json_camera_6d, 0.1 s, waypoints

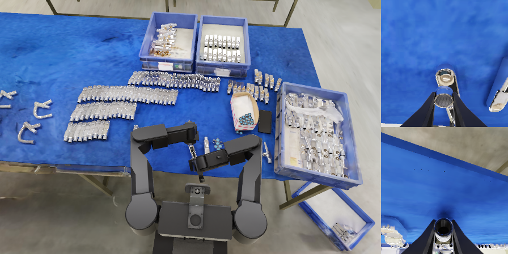R 32 212 1275, -14 3 99, -97 21 -14, 21. L -1 103 1303, 1 60 80, 100 -3 1, 22. Camera 1220, 1 -52 -86
{"right": {"position": [0.032, 0.212, 1.275], "rotation": [0.217, 0.976, -0.003, -0.967, 0.215, -0.140], "gripper": 0.021}, "left": {"position": [-0.001, 0.103, 1.303], "rotation": [-0.029, -0.801, 0.599, 0.999, -0.031, 0.006], "gripper": 0.022}}

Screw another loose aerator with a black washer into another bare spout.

{"right": {"position": [0.032, 0.213, 1.275], "rotation": [0.217, 0.976, -0.005, -0.967, 0.214, -0.140], "gripper": 0.012}, "left": {"position": [0.001, 0.109, 1.312], "rotation": [-0.028, -0.798, 0.601, 1.000, -0.031, 0.006], "gripper": 0.012}}
